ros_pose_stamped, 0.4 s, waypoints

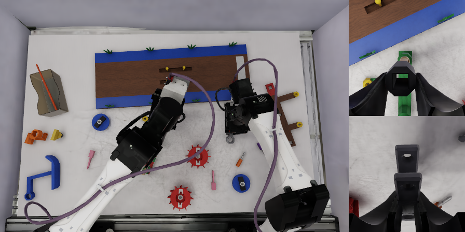R 362 -217 52, -4 0 -100, -4 -100 0, 14. L 428 5 176, 66 -24 -71, -35 -94 -1, 26. Camera 310 -6 841, 13 -1 -99, 0 -100 1
right_pose: {position: {x: 0.3619, y: -0.2167, z: 0.0524}, orientation: {x: 1.000, y: -0.021, z: -0.020, w: 0.000}}
right_gripper: {position: 0.0141}
left_pose: {position: {x: 0.4277, y: 0.0046, z: 0.1763}, orientation: {x: 0.909, y: -0.166, z: 0.377, w: 0.065}}
left_gripper: {position: 0.0258}

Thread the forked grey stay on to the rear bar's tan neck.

right_pose: {position: {x: 0.3614, y: -0.2227, z: 0.0708}, orientation: {x: 0.952, y: -0.291, z: -0.052, w: -0.074}}
right_gripper: {position: 0.0000}
left_pose: {position: {x: 0.4279, y: 0.0044, z: 0.1758}, orientation: {x: 0.910, y: -0.166, z: 0.374, w: 0.066}}
left_gripper: {position: 0.0142}
